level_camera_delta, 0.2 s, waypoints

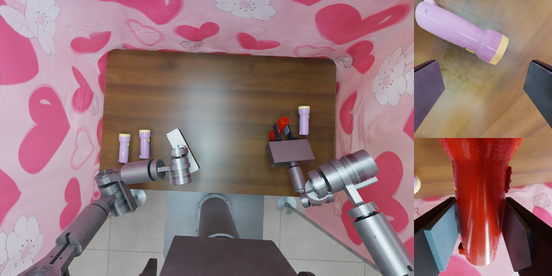R 284 968 84, -14 43 89, -98 -16 -8, 36. L -81 973 -5, 0 100 0, -47 0 88, 75. Camera 1068, 0 100 5, 100 0 0

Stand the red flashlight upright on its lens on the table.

R501502496516494499494 L500500500500500500499
